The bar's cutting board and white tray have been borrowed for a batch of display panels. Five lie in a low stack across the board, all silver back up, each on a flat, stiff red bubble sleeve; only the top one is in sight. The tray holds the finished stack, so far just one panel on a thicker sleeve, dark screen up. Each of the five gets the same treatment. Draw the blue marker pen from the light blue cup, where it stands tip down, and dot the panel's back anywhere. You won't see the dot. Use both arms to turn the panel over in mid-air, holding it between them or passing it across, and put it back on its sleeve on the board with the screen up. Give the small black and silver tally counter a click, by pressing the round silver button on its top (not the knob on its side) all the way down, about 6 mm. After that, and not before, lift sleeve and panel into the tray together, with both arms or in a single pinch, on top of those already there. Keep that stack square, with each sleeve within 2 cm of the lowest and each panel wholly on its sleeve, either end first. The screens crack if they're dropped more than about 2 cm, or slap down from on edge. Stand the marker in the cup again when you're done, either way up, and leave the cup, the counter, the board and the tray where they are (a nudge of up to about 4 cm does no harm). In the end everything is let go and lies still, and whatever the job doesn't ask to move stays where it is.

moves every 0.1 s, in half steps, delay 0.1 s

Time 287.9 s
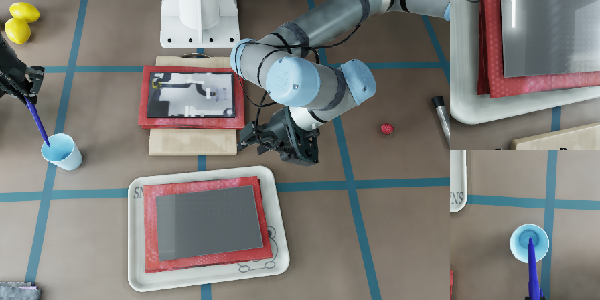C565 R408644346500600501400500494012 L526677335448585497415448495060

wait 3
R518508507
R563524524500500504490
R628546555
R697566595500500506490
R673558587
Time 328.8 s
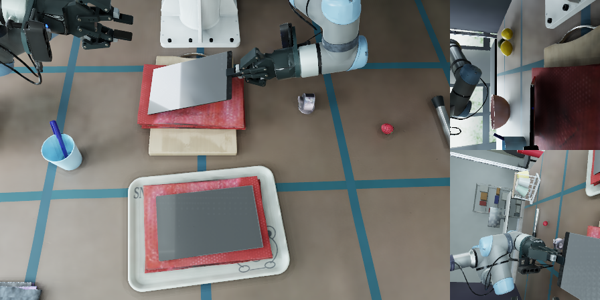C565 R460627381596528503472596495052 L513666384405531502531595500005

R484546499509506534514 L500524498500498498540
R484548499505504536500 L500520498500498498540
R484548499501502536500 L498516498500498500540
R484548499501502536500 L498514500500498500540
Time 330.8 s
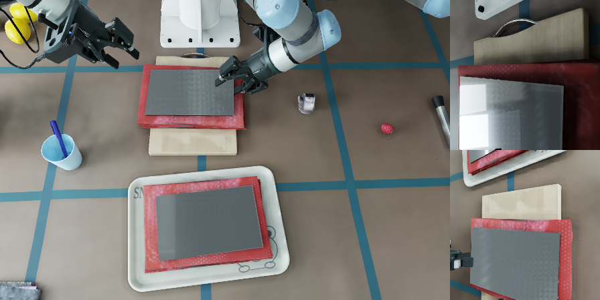C565 R452656382550586500414550501066 L511682384433574501574567498061

R498548500499500526500 L520502499
R500548500499500522500 L522502497
R504548500499500518500 L524500497
R506548498499500516500 L524500497
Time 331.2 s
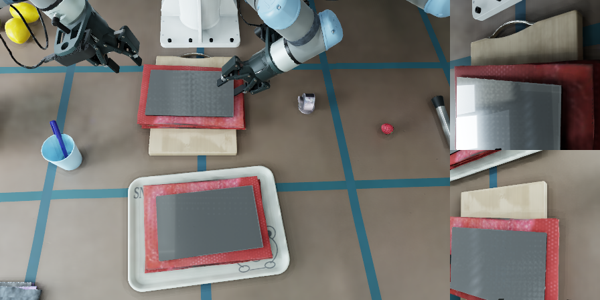C565 R452661382541591500409541501066 L513682384433575501575567498061

R506538498500500512500 L520500499
R508536498500500510500 L518494499
R508534498500500510500 L516488499
R508532498500500508500 L514484497
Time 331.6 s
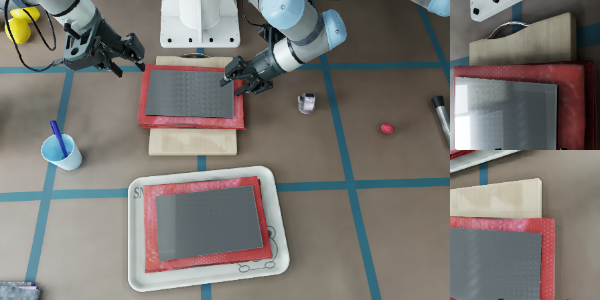C565 R453666382537593499407537501066 L515682384433574501574567498061

R508530498500500508500 L516482497500498492500
R506530498500500508500 L516482497501498486500
R506528498502500508500 L516482497499498480500
R506526498502500508500 L514482497499498478500
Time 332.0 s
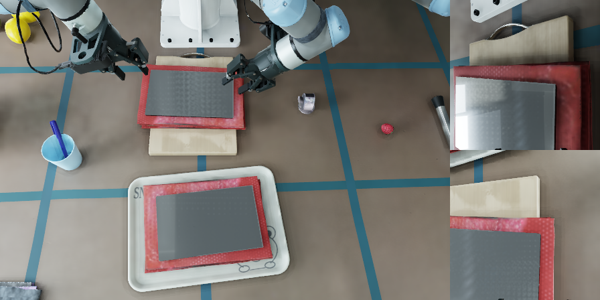C565 R454669382534594499406534502066 L516680384436577501577564499061

R506524498502500508500 L512484496499500478460
R506522498500500506500 L512486496499500480460
R504520498 L512488496499500480460
R504518498500500504500 L512490496501498482490
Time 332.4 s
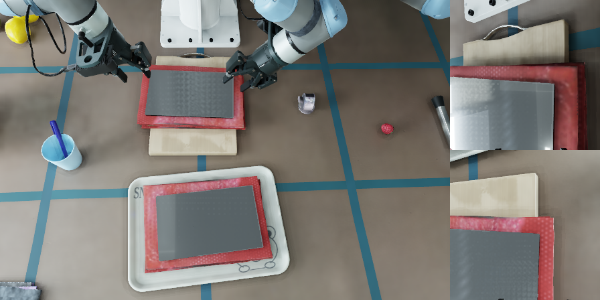C565 R455672382531595500405531502066 L517678384443582501582557498046

R504518498500498504500 L512490496501498482460
R504516498 L512492496501498484469
R502514498500498504500 L510492496501498486480
R502512498 L508494496498500488480
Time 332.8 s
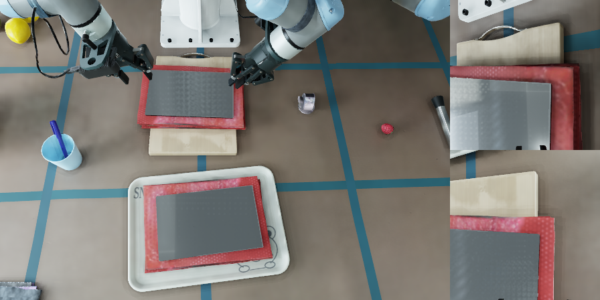C565 R455673382530595500405530501066 L518676384448585501585552499008

R502512498500500504500 L506494496498500490492
R502512498 L506494496498500490500
R502512498 L506494496500498490500
R502510498 L506494498500498490500
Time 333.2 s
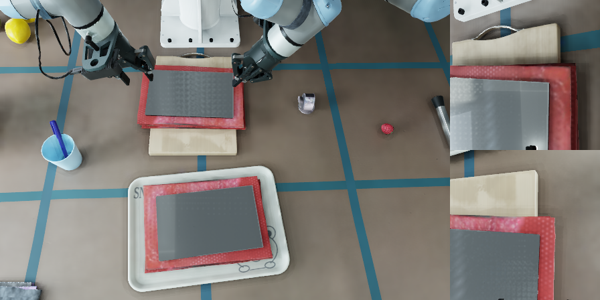C565 R456674382529596500404529501066 L518676384452587501587549498001

R502510498500500504500 L504494498500498490500
R502510498 L504494498500500490500
R502510498 L504494498500500490500
R500512498 L504494498500500490500
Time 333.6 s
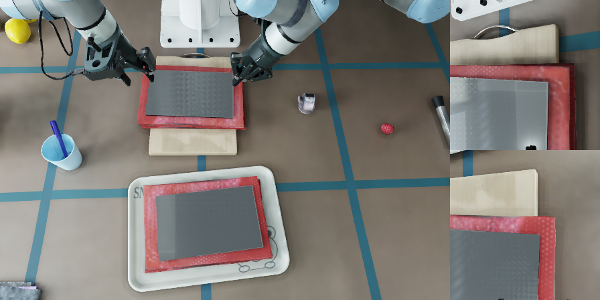C565 R456675382528596500404528501066 L519675384455589501589545498001

R500512498500500504500 L504494498498500490500
R500512498 L504494498498498490500
R500510498 L504496498498498492500
R500508498 L504498500500498494500
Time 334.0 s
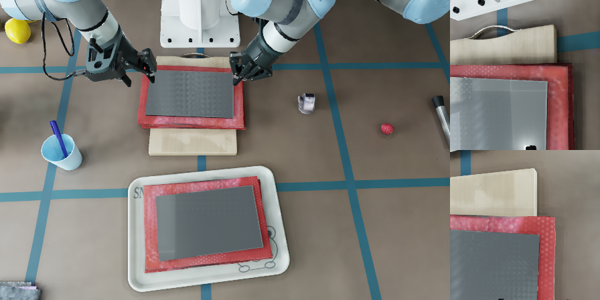C565 R456676382527596500404527501066 L519674384458591501591542498001

R500506498 L504500500
L504500500
hold
hold
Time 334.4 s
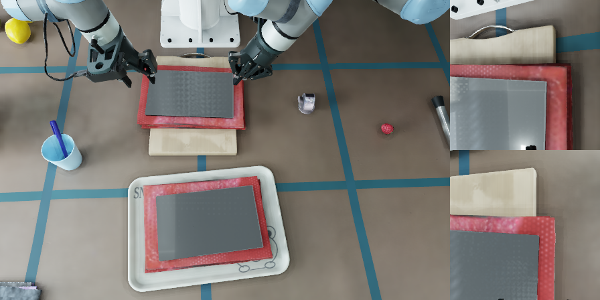C565 R456677382526596500404526501066 L519674384459591501591541499001

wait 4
L502502498
L512502496502492498500
L526506493506482494500
L544508490512468490500
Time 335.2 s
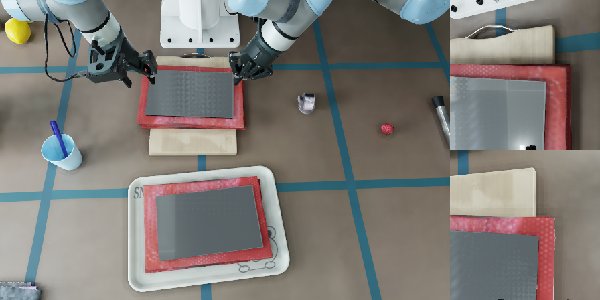C565 R456677382526597500403526501066 L520674384460592501592540501001

L563510484517454487500
L581512483521442483500
L597514482523430481500
L609514480525420479500
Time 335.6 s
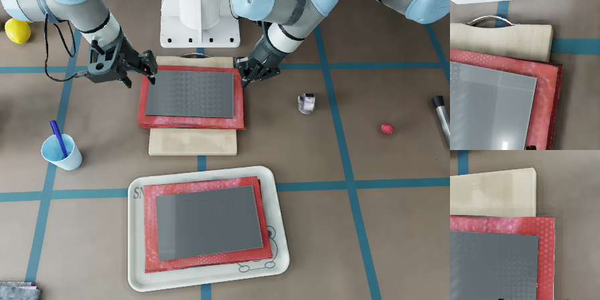C565 R456677382526597500403526501066 L527675382465594500592534522001

L621514481525410477500
L627512481525404475500
L635510481525398475500
L637508483523396475500
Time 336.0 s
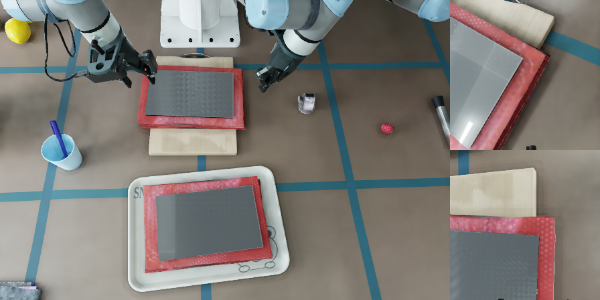C565 R456677382526596500404526501066 L541677380475597499579521557001

L639504485521394475500
L637502489517394475500
L632500491515398475500
L624496495513402476500
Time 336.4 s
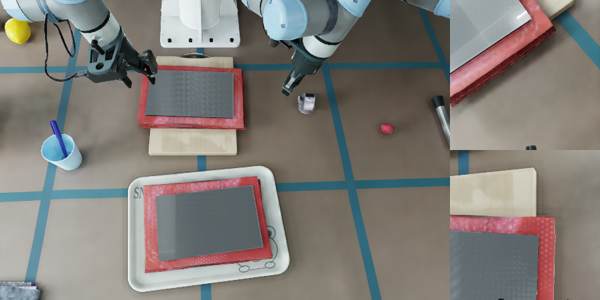C565 R456677382526596500404526501066 L558678378486599499548508587001

L614496496511410478500
L602494498507418480500
L588494499505430482500
L572494501505444486500
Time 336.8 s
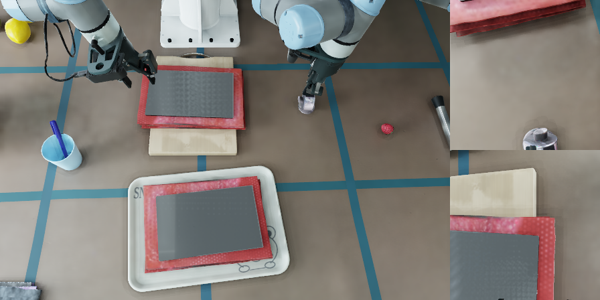C565 R456677382526596500404526501066 L571677378495600500514501599001

L552494500502458490500
L534496499502474494500
L520498501500484496500
L512498500500492498500
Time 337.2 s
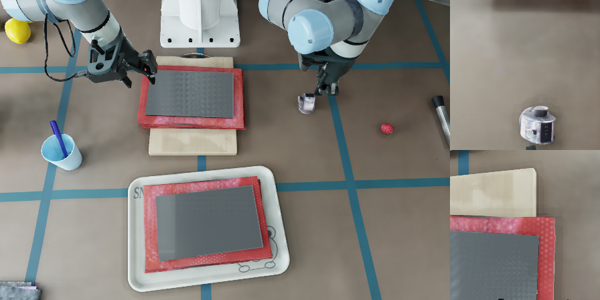C565 R456677382526596500404526501066 L576677377499600500498500600001

L506498500
L504498500
hold
hold
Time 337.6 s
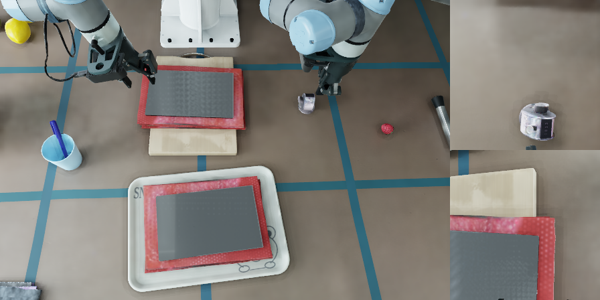C565 R456677382526596500404526501066 L577676378500600500496500600001

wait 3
L490508498
L482514495
L476522495
L470528495
L476534499
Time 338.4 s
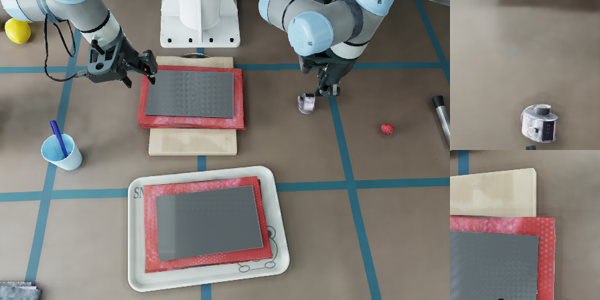C565 R456677382526596500404526501066 L576678377500600500496500600001

L482540503
L488538506
L492534508
L494528508
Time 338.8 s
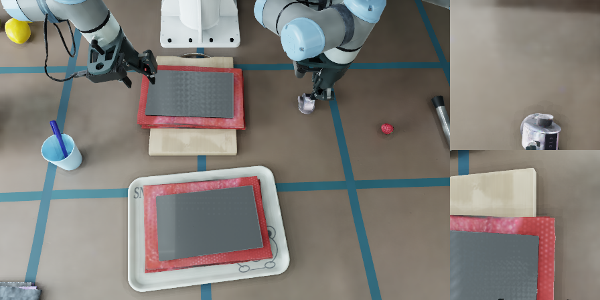C565 R456677382526596500404526501066 L574682377500600500496500600001

L496524508
L498518506
L498516506
L498510504
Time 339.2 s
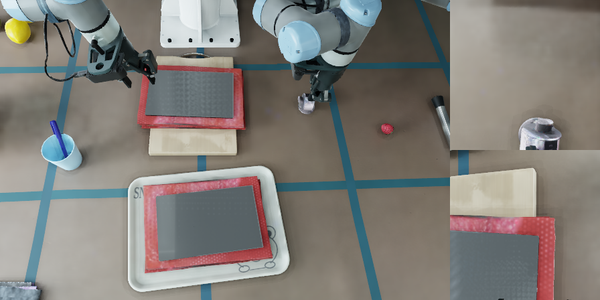C565 R456677382526597500404526501066 L574684378500600500496500600001

L498508504
L498506502
L498506504
L498494500
L498484498
L498472498502500500540
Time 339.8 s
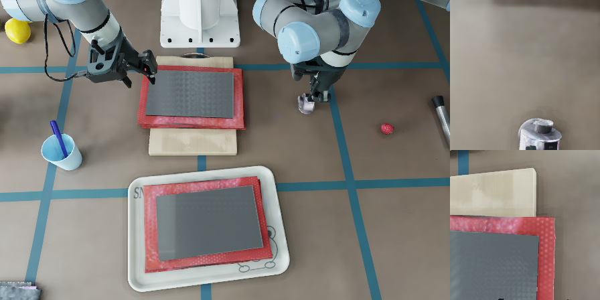C565 R456677382526597500404526501066 L574685378500600500496500600001

L498462498500500500540
L496456498500500500540
L496456502500500500540
L496454502500500500540
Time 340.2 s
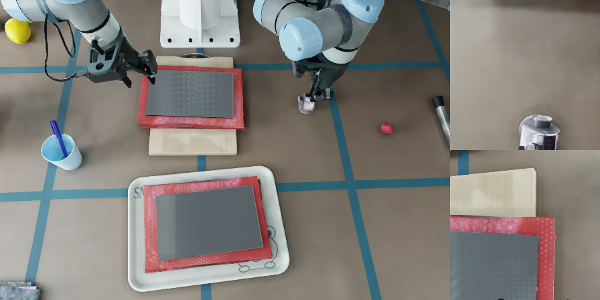C565 R456677382526597500404526501066 L574680377500600500496500600029

L496454504500500500531
L496464504500500500520
L496476502500500500520
L496486502500500502507
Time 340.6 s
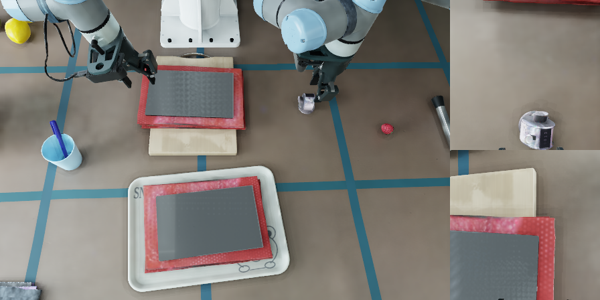C565 R456677382526597500404526501066 L574675378501600500496500600060

L496492500
L498496500
hold
hold
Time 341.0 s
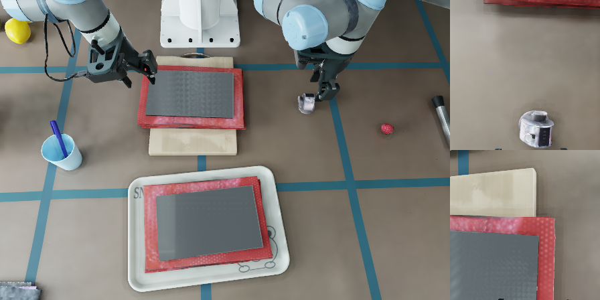C565 R456677382526597500404526501066 L573674378500600500496500600060

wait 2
L498502500
L494502500500496500500
L488504500500490504500
L482508499500484506500
L472510497500476510500
L462514499499470514500
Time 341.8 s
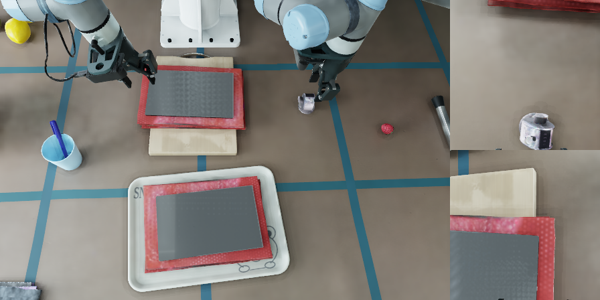C565 R456677382526597500404526501066 L572675377498600500491500600060

L454516498499462518500
L446516498499456520500
L440516498501450524500
L436518500503446526500
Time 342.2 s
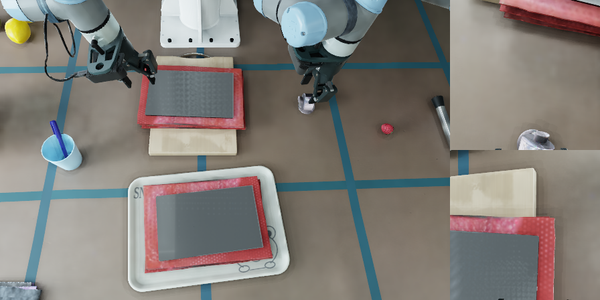C565 R456677382526597500404526501066 L567677377491600498475499597060

L430516499507442528500
L426516501509440530500
L422514503513436533500
L418512503515434533500
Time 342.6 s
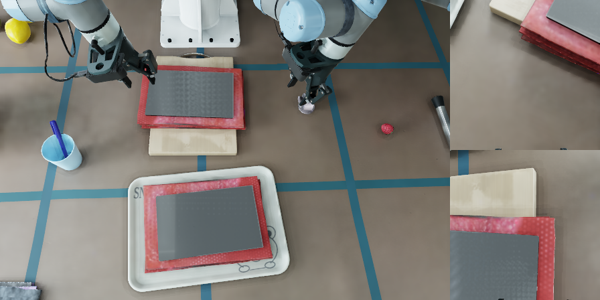C565 R456677382526597500404526501066 L558679376479598497452493588060

L414510505519434535500
L412506507523434535500
L412504509525434535500
L411502513529434535500
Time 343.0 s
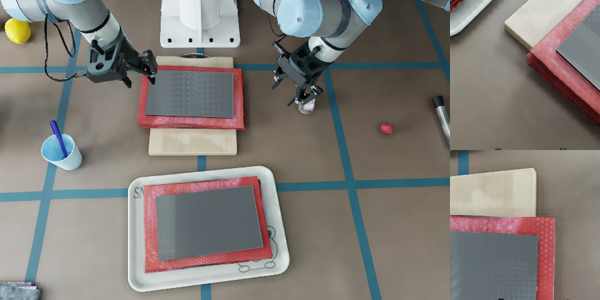C565 R456677382526597500404526501066 L548680377466594496432478570060

L413498515531436535500
L415496515533438533500
L417494517535442531500
L421492517535446531500
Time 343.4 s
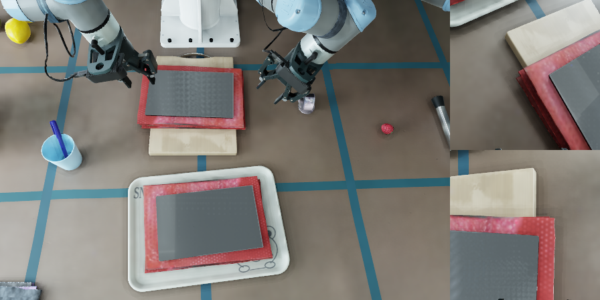C565 R456677382526597500404526501066 L538679378454589497421460546060

L425490517535450529500
L431488517535454527500
L437488518533460525500
L443488518531464521500
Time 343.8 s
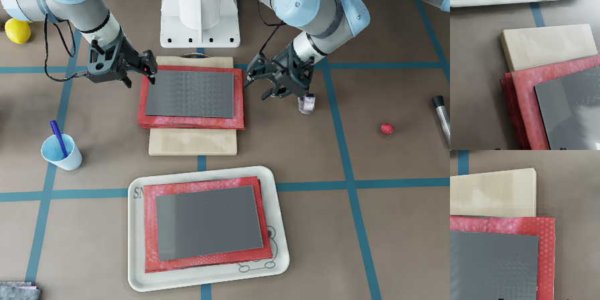C565 R456677382526597500404526501066 L529678379444583498419445523060

L449488516527470519500
L457490514523474515500
L465492513520480513500
L476494511514486509500
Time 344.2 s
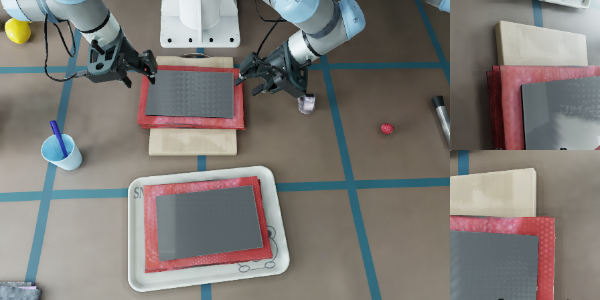C565 R456677382526597500404526501066 L524676381438578500422438506060

L484496507510492506500
L490498506506496502500
L494500504
L498500504
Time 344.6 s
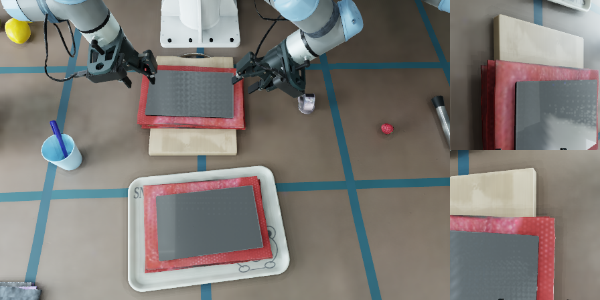C565 R456677382526597500404526501066 L522676382436577501423436501060

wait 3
R502510500 L498510502
R504522500 L498518500
R506532500 L498524500
R510540502 L498528498
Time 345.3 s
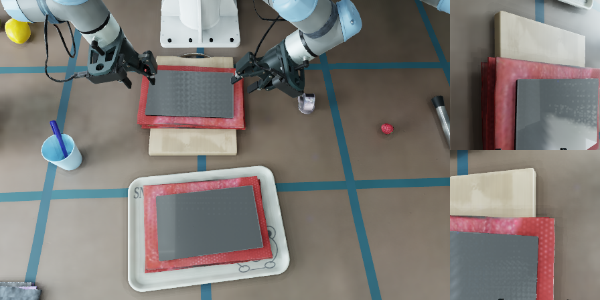C565 R456678381526597500403526501066 L522677382436577501423436501060

R510542502 L498528498
R510542502 L500528498
R508534502 L500524498
R506532502 L502524498
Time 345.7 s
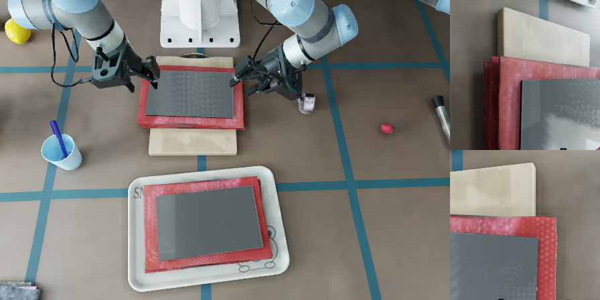C565 R457683382526597500403526501066 L521680382436577501423436501060

R504530502 L502526498
R504526502 L502526498
R504524502 L500524498
R506516502 L498518498
